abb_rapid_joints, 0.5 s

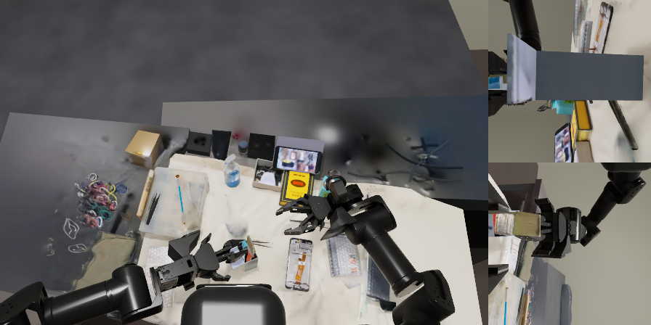R joints -24 -47 42 -81 -54 -13 87, 379 -143 183, -29 96 1, 96 29 -1, 51. L joints -31 63 -75 -134 -133 -4 -4, 316 -25 162, 38 -90 -22, 92 39 -1, 16. Camera 48 -14 1179, 46 -2 -89, -4 -100 1
T_ROB_R: MoveAbsJ [-24.2,-46.5,42.3,-81.1,-54.1,-12.7,86.8], vmax, fine, tool0;
T_ROB_R: g_MoveTo 51.4;
T_ROB_L: MoveAbsJ [-31.1,62.6,-75.4,-133.7,-132.8,-4.1,-4.4], vmax, fine, tool0;
T_ROB_L: g_MoveTo 15.9;

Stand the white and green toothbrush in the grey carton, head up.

T_ROB_R: g_MoveTo 51.2;
T_ROB_L: MoveAbsJ [-27.9,61.8,-73.9,-132.0,-134.8,-3.4,-3.2], vmax, fine, tool0;
T_ROB_L: g_MoveTo 0.0;
